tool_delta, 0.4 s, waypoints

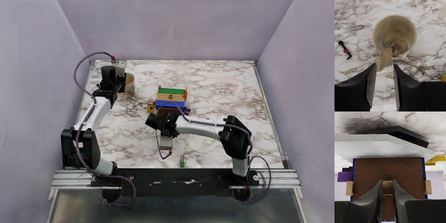R 18 857 441, 4 87 49, -100 1 6, 14. L -240 765 603, 3 51 86, 98 14 -11, 27. Camera 951, 1 87 50, 100 -1 0

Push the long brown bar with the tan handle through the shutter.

R497501500500499500486 L500501501497503498501
